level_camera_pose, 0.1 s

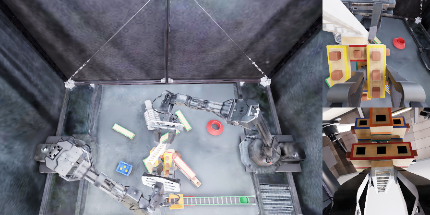R -9 846 184, -16 18 -97, 94 -26 -20, 31. L 15 857 116, 32 56 76, 94 -28 -19, 31. Camera 1056, -2 92 40, 100 2 0
R498711296484518403594474480031 L504714279532556576594472481031

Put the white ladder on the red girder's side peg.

R499717290490521403594471484000 L504712283531554578594471482000
